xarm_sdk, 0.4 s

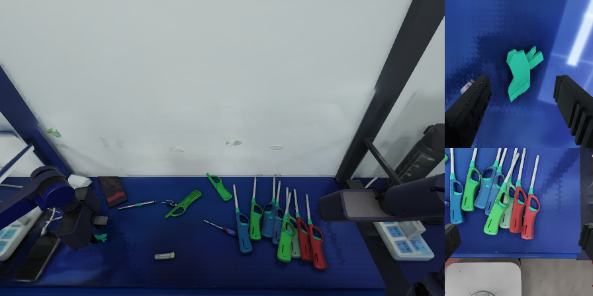R 544 -259 275, 44 -1 -90, 0 -100 0, 82. L 615 411 35, 0 0 -100, -99 -17 0, 41. Base. Camera 295 0 693, 74 1 -67, 0 -100 -1
right.set_servo_cartesian([543.7, -259.0, 275.3, 179.7, -26.3, -0.1])
right.set_gripper_position(846)
left.set_servo_cartesian([614.8, 411.4, 35.2, -179.9, -0.3, -80.1])
left.set_gripper_position(430)
base.move(0.0, 0.0, 0.0)

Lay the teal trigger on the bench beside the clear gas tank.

right.set_servo_cartesian([543.7, -258.9, 275.1, 179.7, -26.4, -0.1])
left.set_servo_cartesian([613.1, 415.3, 29.1, -179.9, -0.3, -80.0])
left.set_gripper_position(439)
